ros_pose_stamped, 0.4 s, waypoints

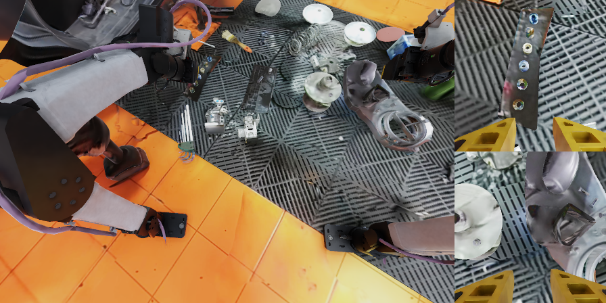R 442 -356 189, 45 -4 -89, -10 -100 0, 27. L 478 239 146, 64 -10 -76, -15 -99 0, 28. Camera 75 68 565, 30 5 -95, 7 -100 -3
right_pose: {position: {x: 0.4421, y: -0.3557, z: 0.1890}, orientation: {x: 0.971, y: -0.047, z: 0.234, w: 0.010}}
right_gripper: {position: 0.0274}
left_pose: {position: {x: 0.4779, y: 0.2386, z: 0.1458}, orientation: {x: 0.936, y: -0.069, z: 0.345, w: 0.026}}
left_gripper: {position: 0.0276}

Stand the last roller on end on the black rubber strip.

right_pose: {position: {x: 0.4421, y: -0.3558, z: 0.1898}, orientation: {x: 0.971, y: -0.050, z: 0.235, w: 0.010}}
right_gripper: {position: 0.0273}
left_pose: {position: {x: 0.4763, y: 0.2370, z: 0.1492}, orientation: {x: 0.935, y: -0.070, z: 0.346, w: 0.027}}
left_gripper: {position: 0.0266}
